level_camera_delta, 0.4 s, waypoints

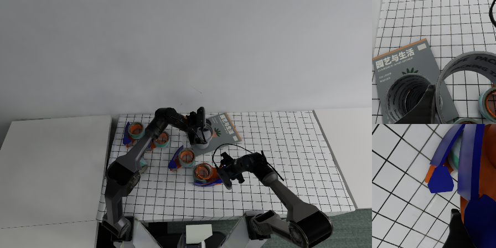R 177 910 313, -29 94 19, -54 -33 77, 42. L 79 797 446, 70 71 8, -1 12 -99, 83. Camera 1066, 0 85 52, 100 0 0

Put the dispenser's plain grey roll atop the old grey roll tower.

R500500500500500500458 L507513587485460488460
